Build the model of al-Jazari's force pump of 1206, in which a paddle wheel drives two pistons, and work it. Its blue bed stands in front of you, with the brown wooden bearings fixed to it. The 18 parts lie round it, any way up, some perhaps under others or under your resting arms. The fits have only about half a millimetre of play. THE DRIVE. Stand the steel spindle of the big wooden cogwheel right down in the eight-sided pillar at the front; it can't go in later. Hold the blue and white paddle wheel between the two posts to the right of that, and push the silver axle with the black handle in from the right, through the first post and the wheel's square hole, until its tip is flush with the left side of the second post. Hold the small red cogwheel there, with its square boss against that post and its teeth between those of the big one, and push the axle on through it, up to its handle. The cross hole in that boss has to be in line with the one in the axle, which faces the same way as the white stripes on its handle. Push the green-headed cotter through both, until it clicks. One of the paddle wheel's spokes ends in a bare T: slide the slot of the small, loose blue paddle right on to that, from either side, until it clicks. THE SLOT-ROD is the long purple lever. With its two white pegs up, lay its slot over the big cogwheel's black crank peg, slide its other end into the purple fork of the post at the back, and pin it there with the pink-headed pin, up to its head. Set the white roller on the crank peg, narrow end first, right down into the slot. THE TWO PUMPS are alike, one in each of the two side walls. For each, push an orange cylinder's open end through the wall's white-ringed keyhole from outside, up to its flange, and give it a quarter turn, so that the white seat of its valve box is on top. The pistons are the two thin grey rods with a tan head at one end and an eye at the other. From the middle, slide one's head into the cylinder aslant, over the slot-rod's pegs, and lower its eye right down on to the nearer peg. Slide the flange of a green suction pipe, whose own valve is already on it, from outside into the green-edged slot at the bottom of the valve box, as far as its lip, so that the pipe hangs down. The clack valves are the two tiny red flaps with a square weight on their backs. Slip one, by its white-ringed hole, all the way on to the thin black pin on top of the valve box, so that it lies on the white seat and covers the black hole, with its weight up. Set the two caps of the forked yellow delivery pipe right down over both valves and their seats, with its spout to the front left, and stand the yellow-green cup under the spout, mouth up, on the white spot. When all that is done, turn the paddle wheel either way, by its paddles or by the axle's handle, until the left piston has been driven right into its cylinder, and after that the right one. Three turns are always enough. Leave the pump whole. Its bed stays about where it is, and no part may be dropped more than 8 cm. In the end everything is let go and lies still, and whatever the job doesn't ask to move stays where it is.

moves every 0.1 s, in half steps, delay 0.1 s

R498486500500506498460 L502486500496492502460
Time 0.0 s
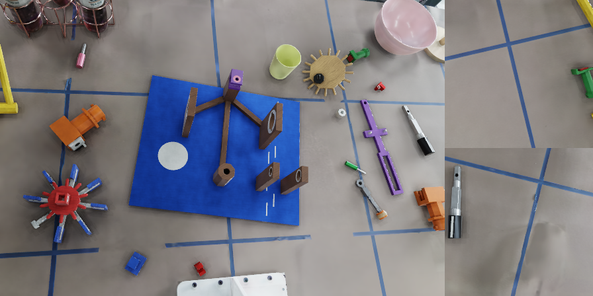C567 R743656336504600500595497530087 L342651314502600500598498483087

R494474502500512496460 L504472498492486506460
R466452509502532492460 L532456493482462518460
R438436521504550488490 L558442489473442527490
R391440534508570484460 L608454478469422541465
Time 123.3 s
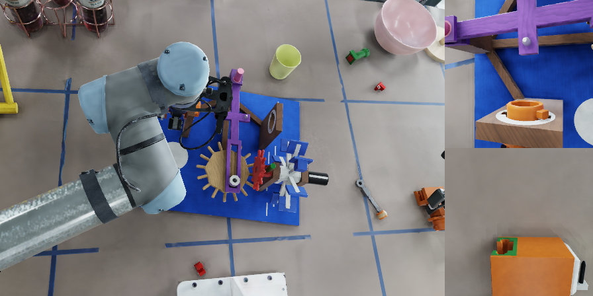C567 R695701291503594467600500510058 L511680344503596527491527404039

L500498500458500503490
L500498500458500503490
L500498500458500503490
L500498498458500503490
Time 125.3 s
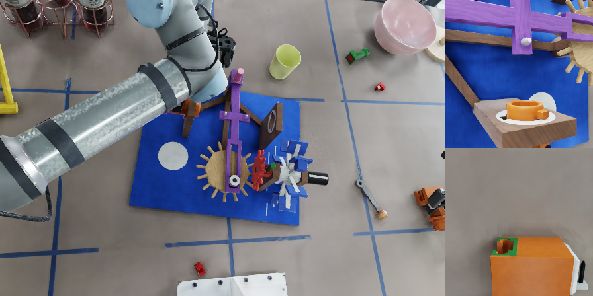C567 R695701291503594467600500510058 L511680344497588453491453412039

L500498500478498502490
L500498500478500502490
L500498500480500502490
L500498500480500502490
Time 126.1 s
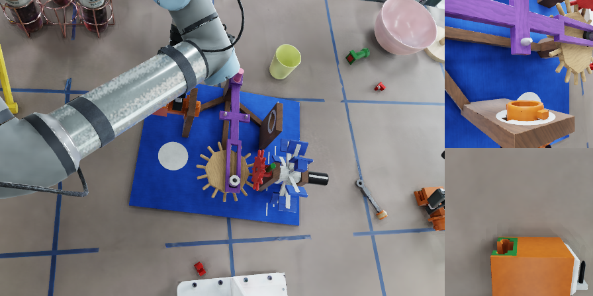C567 R695701291503594467600500510058 L511680344495579439492439421039

L500498500484498502490
L500498500484500500490
L500498500486500500490
L500498500488500500490
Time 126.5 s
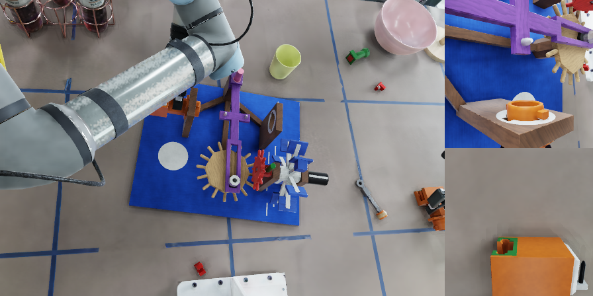C567 R695701291503594467600500510058 L511680344495574433493433426039

L500498500490500500490
L500498500492498500490
hold
hold
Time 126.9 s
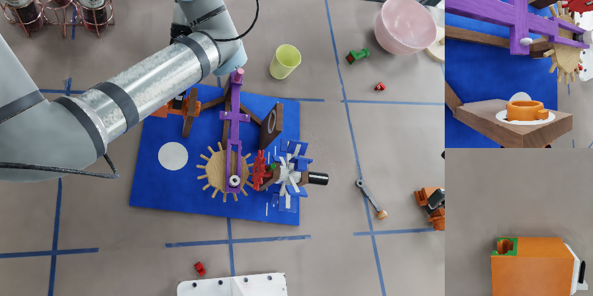C567 R695701291503594467600500510058 L511680344495572430493430429039

hold
hold
hold
hold
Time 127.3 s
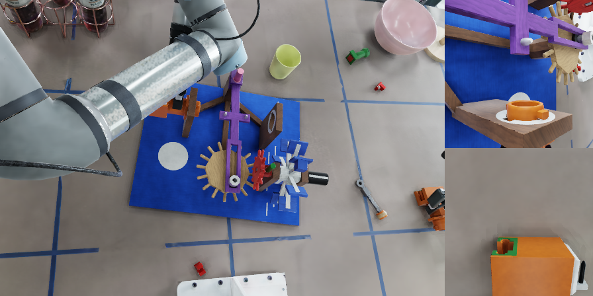C567 R695701291503594467600500510058 L511680344495571430493429429039

R500500500500500500460 L502498502500500500520
R500500500500500500460 L502498502500500500520
R500500500500500500460 L502498502500500500520
L502498502500500500520
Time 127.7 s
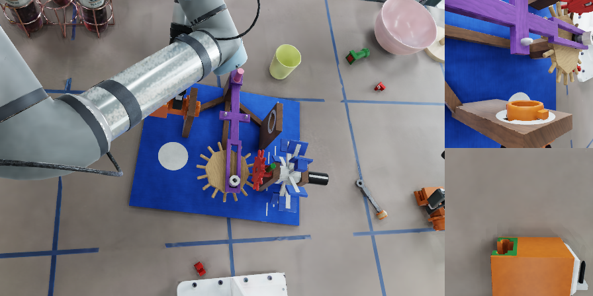C567 R695701291503594467600500510051 L511680344495571429493429430039

R500500500500500500460 L502494504504500500519
R500500500500500500461 L500494506506500500500
R500488502500500500461 L500486512512500498500
R500478502500500500461 L494484516516500498500
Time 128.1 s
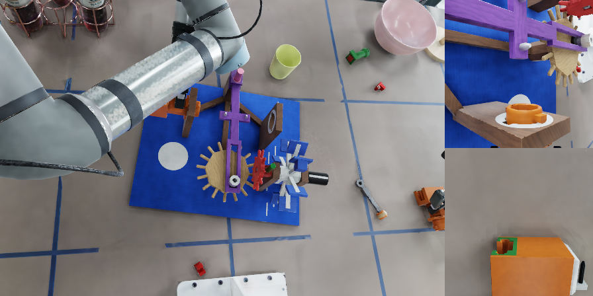C567 R695701291503594467600500510039 L512679345495572430493430429058

R500456502502502496490 L494472522524500498500
R500436504504504492490 L493462530532500499500
R496412520519512474490 L493454530534500499500
R489394538533520457490 L493448530536498497500
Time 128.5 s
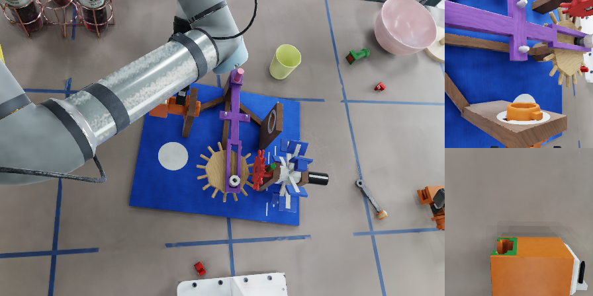C567 R695696292504595468600499509039 L512676347496578437492437423058

R474392579557530435490 L489426536528498499500
R462394615578536422490 L485408542518498498500
R447408649598538420490 L467400533512500500500
R436420675614534422490 L450398519
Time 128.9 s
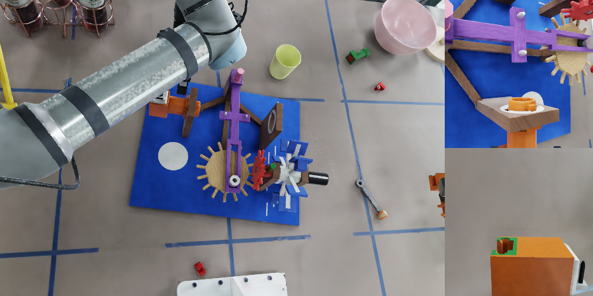C567 R692684302529595489595470492039 L512666351497585447492447415058

R426436689625526437490 L424408490506514498500
R420448696633518449490 L401418464508526498500
R414466700639506467490 L371436427512542498500
R410480700644496479490 L350450401516554496500
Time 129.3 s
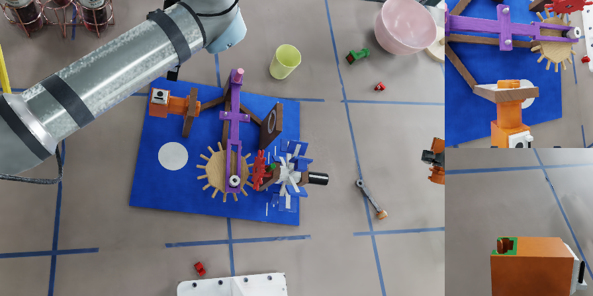C567 R686678322553581525583457465039 L505656351495586450487449415058

R416506682640484495490 L336464379518562494500
R421528664634474507490 L327476364520564494500
R436550623612470512490 L327486352520566492500
R450564587590468516490 L327494346522564490500
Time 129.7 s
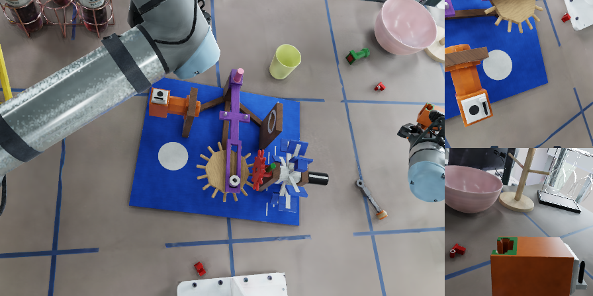C567 R677678345555550567583478448039 L487651338485590459465456417058

R465560551562474513490 L329500345522562488500
R477552528540480511490 L331504343524560486500
R488536512524488506490 L333508341524558486500
R492522506512494504490 L335510341524556484500
